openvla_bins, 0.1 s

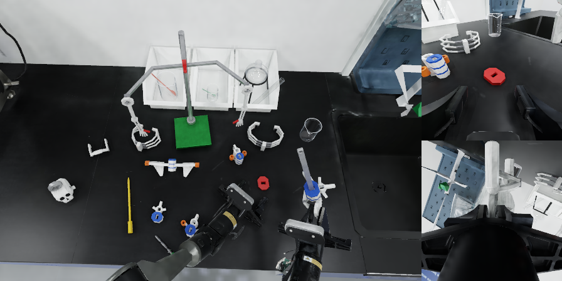R 267 178 686, 42 -69 59, -85 -7 51, 8. L 128 160 842, 63 -44 64, 74 60 -31, 66. Camera 839, 0 -47 -88

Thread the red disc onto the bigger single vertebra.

128 128 128 128 128 128 0 128 128 128 128 128 128 170
